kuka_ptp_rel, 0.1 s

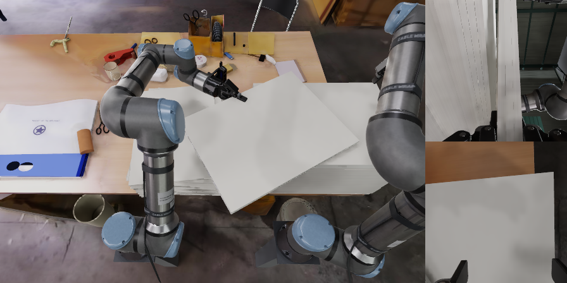R joints -113 -103 -66 -106 101 -21, 482 -616 393, 1 21 -98, -5 -98 -21, 88. L joints -96 -126 -68 -164 26 88, 469 -109 321, -54 -84 -2, -1 -1 100, 22. Camera -153 -11 1030, 52 3 -85, 1 -100 -2

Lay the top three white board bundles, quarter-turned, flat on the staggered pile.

L: PTP_REL {A1 0.22, A2 -0.35, A3 0.62, A4 -0.28, A5 0.22, A6 0.02}
L: GRIP(0.1)
